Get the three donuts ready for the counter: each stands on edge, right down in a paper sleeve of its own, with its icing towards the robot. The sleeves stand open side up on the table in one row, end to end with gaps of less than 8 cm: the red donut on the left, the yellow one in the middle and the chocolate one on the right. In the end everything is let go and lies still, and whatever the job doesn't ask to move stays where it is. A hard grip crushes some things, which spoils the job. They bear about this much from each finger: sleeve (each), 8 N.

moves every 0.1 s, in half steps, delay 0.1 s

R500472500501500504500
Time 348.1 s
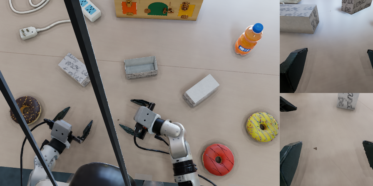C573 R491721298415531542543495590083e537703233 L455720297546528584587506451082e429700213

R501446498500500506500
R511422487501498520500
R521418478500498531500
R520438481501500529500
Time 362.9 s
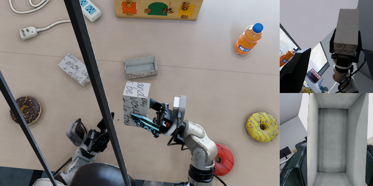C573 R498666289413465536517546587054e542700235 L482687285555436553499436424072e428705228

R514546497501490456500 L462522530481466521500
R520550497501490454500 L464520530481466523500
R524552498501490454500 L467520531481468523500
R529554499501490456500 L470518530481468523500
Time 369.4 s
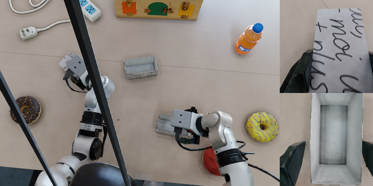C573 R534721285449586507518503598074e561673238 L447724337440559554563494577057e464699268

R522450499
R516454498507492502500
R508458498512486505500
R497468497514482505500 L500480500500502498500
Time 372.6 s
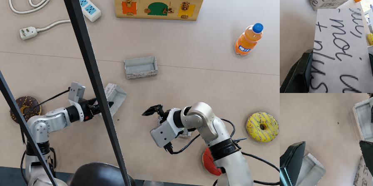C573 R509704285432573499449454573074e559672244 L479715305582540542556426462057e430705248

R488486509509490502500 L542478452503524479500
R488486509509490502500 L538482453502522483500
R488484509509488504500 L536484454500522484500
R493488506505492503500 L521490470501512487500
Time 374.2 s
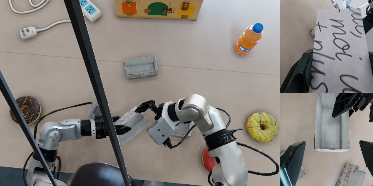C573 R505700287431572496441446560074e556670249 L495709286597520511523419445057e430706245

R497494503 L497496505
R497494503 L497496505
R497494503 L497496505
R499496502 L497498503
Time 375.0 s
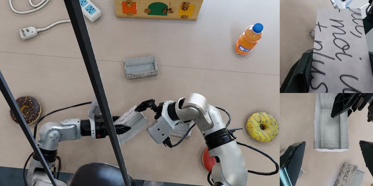C573 R505700288430571496441445559074e555670249 L494709286597519513523419446057e431706245

hold
hold
R483520498502500501500
R466538496507504502500
R460548496506504500500
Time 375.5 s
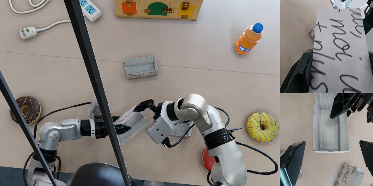C573 R502702288428570498443443559074e555671250 L494709286597519513523419446057e431706245

R462548497
R469538501
R478532501
R490520500
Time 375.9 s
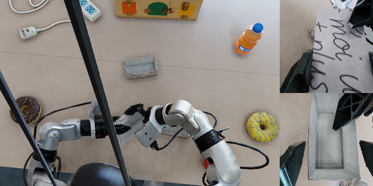C573 R496708287428570499443442558074e553675250 L494709286597519513523419446057e431706245

R498512499
R502508500499500496477
R501506498498500499477
R501506498500500498487
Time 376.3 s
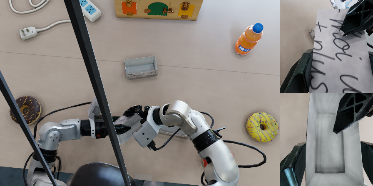C573 R495709288429570499443443559054e553675250 L494709286597519513523419446057e431706245

R500504498
hold
hold
R500502500500500500507 L500500500500500500517
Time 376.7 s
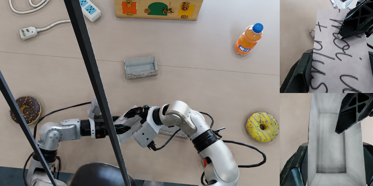C573 R495709288429570499443443559054e553675250 L494709286597519513523419446057e430706245

L500500500500500500517
L500500500500500500510
hold
hold
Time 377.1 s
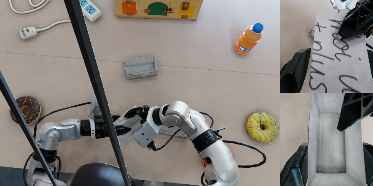C573 R495710288429570499443443559054e553675250 L494709286597519513523419446073e430706245

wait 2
L470494495
L442488492
L440488492
L439484495501496504500
L429486497500494506500
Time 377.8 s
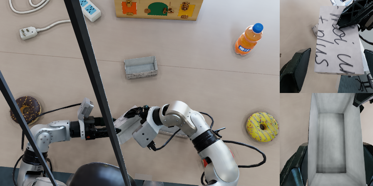C573 R495710288429570499443443559054e553676250 L485707285597520513524418447073e424702242

L421486497499494511500
R499500504494506500500 L419488504497490513500
R496500507490510500500 L416492509496486517500
R493498512488516501500 L415496513497484519500e454444481
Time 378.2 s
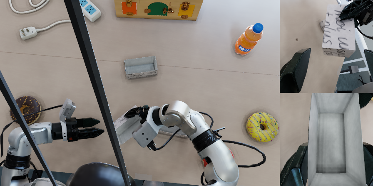C573 R495710288429571499444445562054e552676251 L471706284594528517533419451073e416696238

R488498517486520501500 L414498517495482522500e457440484
R484496520482524502500 L413498522496480524500
R482496519482522502500 L421496524497482521500
R479496522480526501500 L419498522496480524476
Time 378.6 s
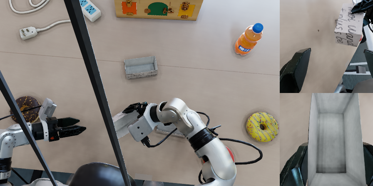C573 R493710291429570502453451573054e550676252 L457707286588541524547423458073e410687235

R473498523478530501500 L413504522495478528476
R476498520482526502500 L426506518496480526488
R472500519482526502500 L427506520495480528500e485452498
R466500521480528501500 L419506520493478531500e484448500
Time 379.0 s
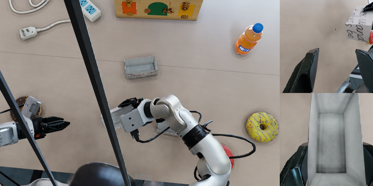C573 R489710294429570504466460585054e547676255 L444709288578554531562429468050e407681235

R469498518482524500500 L431500521498482523500
R477500514482524500500 L432498523499482521500
R478500512484524500500 L419504524498484525500
R476500512482526500500 L407508523497482528500
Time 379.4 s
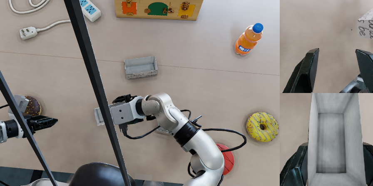C573 R484711296429571506477469592054e544676258 L435709290569563534572435475050e405675235

R474500511482526500500 L403508524495480530500
R472500511480528503500 L403508522495478530500
R476498510484528502500 L410508520495480528500
R476500510484528500500 L414510517495480528500
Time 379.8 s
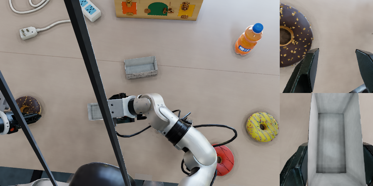C573 R479712297430571508492481598054e540677260 L420711294555574538583446486050e405670238

R475500508484526500500 L419510514495482528500
R475500508484522502500 L427508512494484526500
R486500510490518500500 L445504510497488521500
R490502509492516500500 L452502508497488519500
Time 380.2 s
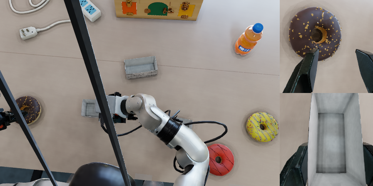C573 R474712298431572510506491599054e536678262 L409713296542582539590456496050e405667240

R489502507494514500500 L456502505496488517500
R489502507494512500500 L456502505496490517500
R491502506494510500500 L462502503496492516500
R493500506496508499500 L464500505498492515500
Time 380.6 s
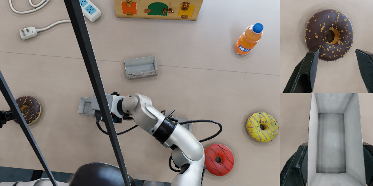C573 R472714298432572512514497599054e533679262 L404714296534585539593462501050e405666242

R493500504496508501500 L466500504498492515500
R493500504496508501500 L468498504498494515500
R493500504496508501500 L468498504498494515500
R495500503498506499500 L472496503499494513500
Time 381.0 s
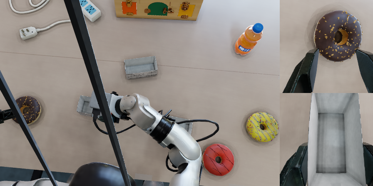C573 R471714299432573512518501598054e531679263 L401715296529588539594467505050e405665243

L478496503500496510500
L482494502500498508500
R499496502 L484494502500498508500
R499496502 L484494504500498508500
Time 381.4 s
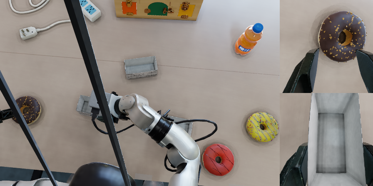C573 R470715299433573513520501598054e531679263 L400715296527588539595468506050e405665243

R498496500 L486494503500498506500
L490496502
L494498500
hold
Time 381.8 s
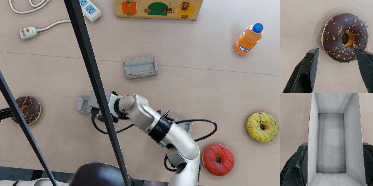C573 R470714299433573513520501598054e530679263 L398715297525589539595470507050e405665243

hold
hold
hold
R502516501500500502500 L502518508502494501500
R504532501499498504500 L505538513502488501500
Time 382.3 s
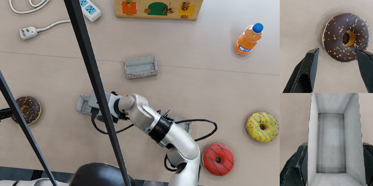C573 R470714299432573513520501598054e530680262 L397715297523589540596472508050e405666244

R507544502 L512554516502490500500
R507544502 L515560511
R502534500 L511552510
R502528500 L508542506
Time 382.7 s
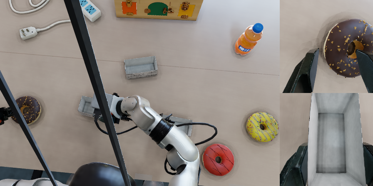C573 R470720299431571513520502598054e531682261 L399722301521588542595472511050e406671244

R504524499 L504528499
R504522499 L501516496
R503516497 L501506498498500500460
R503510497 L502504500498500499460
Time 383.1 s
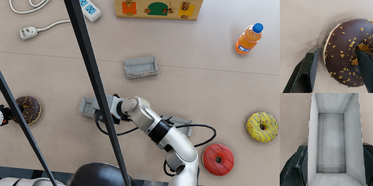C573 R471723300431571513520501598054e530683261 L400726301521588542595472512044e406673246

R501508496 L501504498498500499463
R501506498 L501504498498500500465
R501506498 L501504498498502500466
R501508496 L501504498498500500466
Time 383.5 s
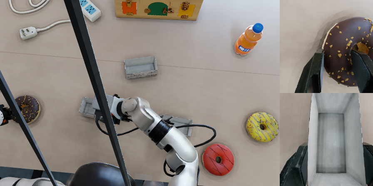C573 R471723300431571513520501598054e530683261 L400726301521588542595472512034e406673246

R501506498500500500521 L501504498
R501504498500500500521 L501504498
R500500500502500500512 L501502498
L501502498
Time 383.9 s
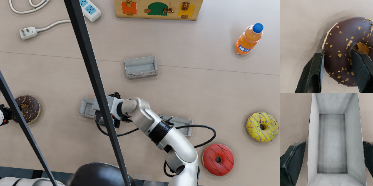C573 R471724299431571512519501598074e530684260 L400726301521588542595472511034e406673246

hold
hold
hold
R510492500 L501480498501500498490
R520482497 L502456500
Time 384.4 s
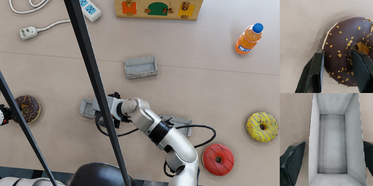C573 R471724299431572513519501598074e531683260 L400726301521589541595472512034e406672245

R525472494 L523436509515506494490
R522466490 L545418530531510492490
R515470492 L548428533533512492490
R516468492 L558436535533512492490
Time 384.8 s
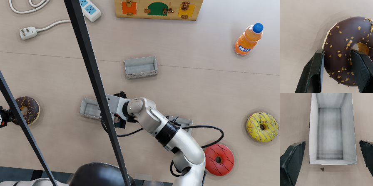C573 R476720299432572514520500598074e535682260 L403720299524586544595469509034e405672242

R521464493497500503500 L568444534535512491490
R521464495 L573448529535512491490
R523460494493502506500 L575450529537512491490
R530456495491506506500 L579454528539514490490
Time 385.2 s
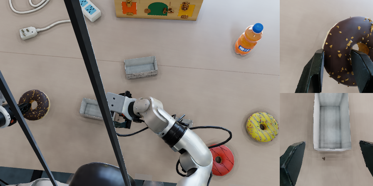C573 R481715297432572513521502598074e540680259 L415713303531576557593463498034e406678237

R526460496491506506500 L568460524535512491490
R524458496489506505500 L570460524537512493490
R526456498487508505500 L576462522539512492490
R522464499489508505500 L565466521535510491490
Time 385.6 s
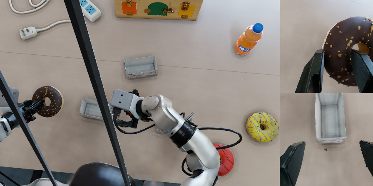C573 R487709297432572511525508596074e543677258 L427709306539562568590459485034e409686234

R518468498487508507500 L568470516531512492490
R518466500487508507500 L574472516532510494490
R519466503487510507500 L576474514532510494490
R520468505487510505495 L579474511530510495490
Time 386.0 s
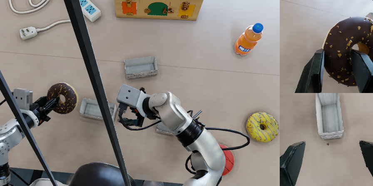C573 R490704296430571510529516594074e545673258 L440706308546548575587458473034e414693233

R520468505487510505495 L581478509530510495490
R520466507487512505500 L589478509530510495490
R520462507487512505500 L588478505532510494490
R521458509485510508500 L591478502532512494490
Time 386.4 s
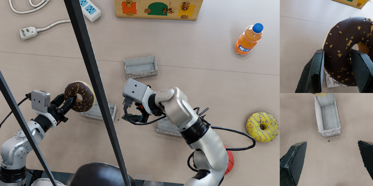C573 R494699297430571508535523591070e546670259 L454704309551535579584459464034e420700232

R523458511485510508500 L591478500533512494490
R522458513485512508500 L594476497535514493490
R522462513485512506500 L591478494533514492490
R517466512487510505500 L582476492531512492490
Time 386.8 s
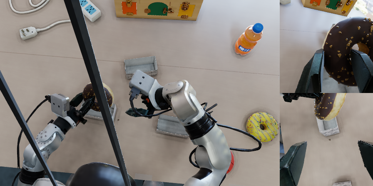C573 R497692299429570507539531587070e546665259 L468703309556520580580462454034e427705231

R515474509491508504500 L564476492525510494490
R512478507491508504500 L553478491523510494490e510506500
R512478507493506504500 L547478490523510494490e508504500
R510480508492506502500 L545478491521510495490
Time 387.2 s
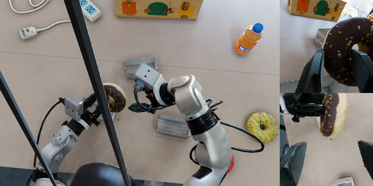C573 R499689300428569506541537583070e545662260 L477702308560510580577465447034e431707230

R510484508494506501500 L537480491519508495490
R508486506496506501500 L533480492515508494490
R505486505497504503500 L529478493515506494490
R505486505 L529478493515506494490
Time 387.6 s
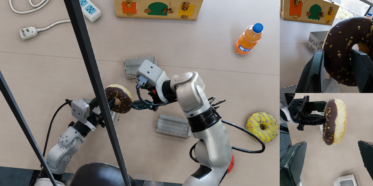C573 R500687301427568505543539581070e544660261 L481702307561505579576467444034e433708230

R508486506497504503500 L529478491515506494490
R506486507 L529478491515508494490
R506490507 L523478492513508495490
R503492503 L517478494509506496490
